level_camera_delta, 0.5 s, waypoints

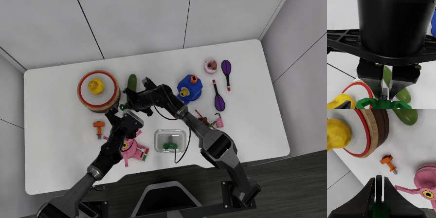R -139 1063 314, -61 79 7, 65 56 -52, 8. L -150 1048 276, 10 61 78, 64 56 -52, 84. Camera 1257, 0 96 27, 100 0 0

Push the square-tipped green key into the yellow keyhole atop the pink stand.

R500503500499501500492 L502499507501501499497
